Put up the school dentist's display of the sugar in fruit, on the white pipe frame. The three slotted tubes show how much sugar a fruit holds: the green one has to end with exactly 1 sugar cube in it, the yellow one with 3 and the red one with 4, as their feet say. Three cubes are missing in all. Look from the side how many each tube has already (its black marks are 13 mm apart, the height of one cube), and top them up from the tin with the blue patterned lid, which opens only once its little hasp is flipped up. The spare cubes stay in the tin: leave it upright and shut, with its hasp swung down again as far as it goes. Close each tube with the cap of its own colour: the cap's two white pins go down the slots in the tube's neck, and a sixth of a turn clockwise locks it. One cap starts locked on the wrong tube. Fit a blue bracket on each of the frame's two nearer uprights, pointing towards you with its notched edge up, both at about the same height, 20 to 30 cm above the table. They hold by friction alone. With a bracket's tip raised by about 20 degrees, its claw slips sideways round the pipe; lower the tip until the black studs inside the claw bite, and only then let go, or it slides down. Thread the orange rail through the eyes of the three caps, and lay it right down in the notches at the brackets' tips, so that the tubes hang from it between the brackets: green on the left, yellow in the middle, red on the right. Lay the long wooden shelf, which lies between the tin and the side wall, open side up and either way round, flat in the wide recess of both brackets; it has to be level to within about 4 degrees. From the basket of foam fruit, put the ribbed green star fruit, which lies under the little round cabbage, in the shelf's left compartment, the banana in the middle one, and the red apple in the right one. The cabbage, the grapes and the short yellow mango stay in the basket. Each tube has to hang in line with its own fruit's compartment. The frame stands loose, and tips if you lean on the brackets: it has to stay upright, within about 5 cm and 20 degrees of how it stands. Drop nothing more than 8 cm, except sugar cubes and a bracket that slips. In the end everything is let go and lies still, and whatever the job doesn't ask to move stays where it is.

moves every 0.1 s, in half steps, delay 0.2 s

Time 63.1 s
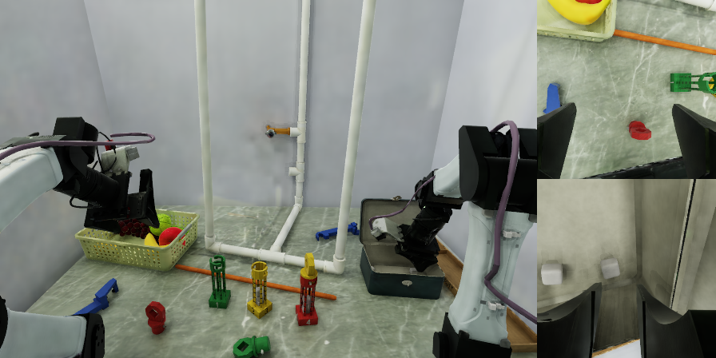C521 R600623416487595530515472595030 L431580391523567571597479487089

R492522494
R492516494
R492514494
R492514494
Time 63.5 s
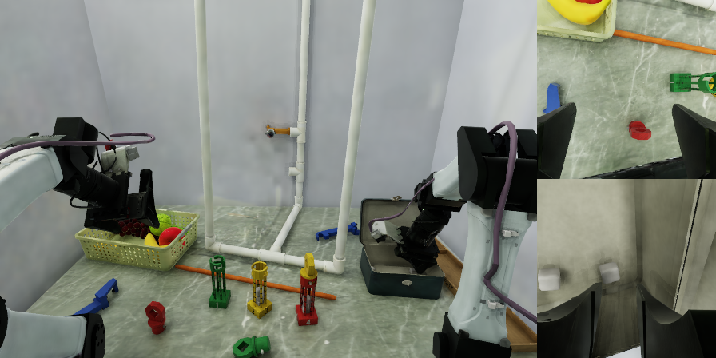C521 R600625416488595530515472595030 L431580391523567571597479487089

R492514494
R494512494
R496508496
R500504498
